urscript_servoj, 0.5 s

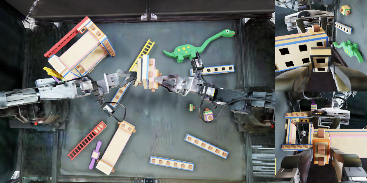R joints -11 -3 53 8 -50 86, 102 -28 219, 28 96 -1, 1 0 100, 31. L joints 16 -13 51 3 -26 93, 115 49 226, 23 -95 -22, 5 23 -97, 30. Camera -6 5 862, 10 6 -99, 0 -100 -6
servoj([-0.1999, -0.0558, 0.9228, 0.1348, -0.8807, 1.5000]) # right
rq_move(126) # right
servoj([0.2755, -0.2317, 0.8959, 0.0506, -0.4481, 1.6275]) # left
rq_move(128) # left

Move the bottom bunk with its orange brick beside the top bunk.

servoj([-0.2002, -0.0544, 0.9229, 0.1281, -0.8779, 1.5021]) # right
rq_move(255) # right
servoj([0.2219, -0.1823, 0.9302, -0.1707, -0.6376, 1.7586]) # left
rq_move(255) # left
